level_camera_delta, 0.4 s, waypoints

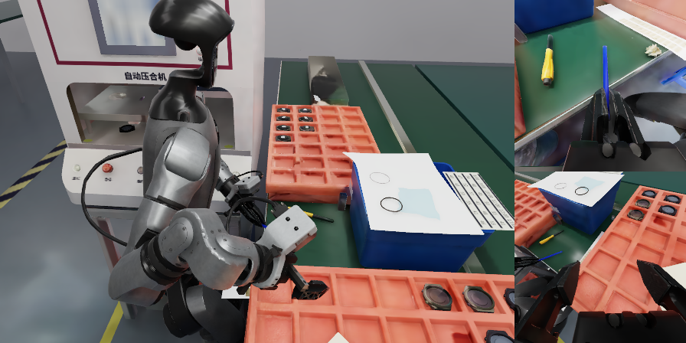R 75 425 370, 70 58 43, 49 5 -87, 80. L 8 598 669, 67 52 -53, -62 -1 -79, 6. Camera 606, 0 55 83, 100 0 0

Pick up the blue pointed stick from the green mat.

R500500500 L490500508501502500497
